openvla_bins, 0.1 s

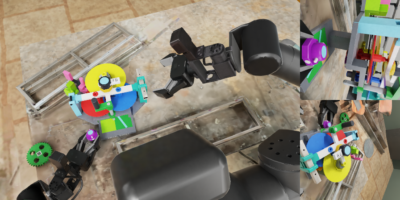R 16 -66 682, -80 16 58, 20 -84 50, 107. L -220 146 854, 38 -74 56, 92 23 -32, 42. Camera 877, 0 -52 -86

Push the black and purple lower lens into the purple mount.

128 128 128 128 128 128 255 129 126 129 132 128 134 0
